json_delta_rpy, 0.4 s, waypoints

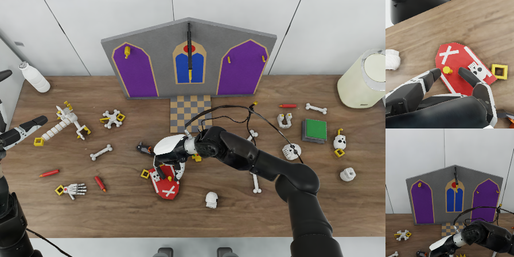R 342 74 35, -55 -6 -83, 24 94 -23, 29, tips -9 130 178, -6 180 172, -12 129 110, -34 125 105, -51 127 109. L 409 324 407, 53 -84 -10, 31 9 95, 101, tips 60 89 168, 57 218 158, 41 131 105, 62 128 97, 78 128 96. Camera 149 0 849, 41 0 -91, -1 -100 0

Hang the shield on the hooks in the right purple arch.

{"right": {"position": {"x": 0.0, "y": -0.9, "z": -2.6}, "rotation": {"roll": 0.1, "pitch": -0.4, "yaw": -0.6}, "grip": 0.27, "thumb": {"thumb_x": 0.0, "thumb_y": -0.1, "thumb_z": 0.0}, "index": {"index_x": 0.0, "index_y": 0.1, "index_z": 0.0}}, "left": {"position": {"x": -0.2, "y": 0.0, "z": 0.2}, "rotation": {"roll": 0.0, "pitch": 0.1, "yaw": 0.0}}}
